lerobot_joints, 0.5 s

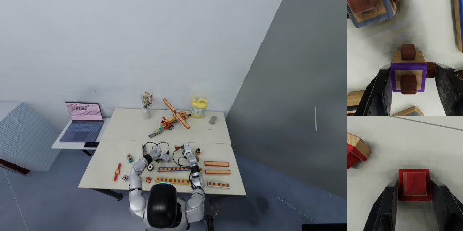R joints -53 -19 13 35 28 52 -1, 437 -131 15, 66 14 -73, 22 -98 1, 31. L joints -90 30 -97 39 -19 19 -66, 352 92 29, 1 1 -100, -96 28 -1, 42. Camera -57 -44 1066, 65 2 -76, 3 -100 -1
{"right_j1.pos": -53.3, "right_j2.pos": -19.3, "right_j3.pos": 12.9, "right_j4.pos": 35.3, "right_j5.pos": 27.6, "right_j6.pos": 52.1, "right_j7.pos": -0.7, "right_grip.pos": 37, "left_j1.pos": -90.0, "left_j2.pos": 29.8, "left_j3.pos": -96.8, "left_j4.pos": 38.7, "left_j5.pos": -18.6, "left_j6.pos": 18.8, "left_j7.pos": -66.0, "left_grip.pos": 51}

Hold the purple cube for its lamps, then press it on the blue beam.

{"right_j1.pos": -41.9, "right_j2.pos": -22.9, "right_j3.pos": 17.9, "right_j4.pos": 3.8, "right_j5.pos": 26.6, "right_j6.pos": 56.6, "right_j7.pos": -8.8, "right_grip.pos": 0, "left_j1.pos": -95.3, "left_j2.pos": 34.9, "left_j3.pos": -88.5, "left_j4.pos": 34.6, "left_j5.pos": -28.0, "left_j6.pos": 28.6, "left_j7.pos": -68.9, "left_grip.pos": 0}
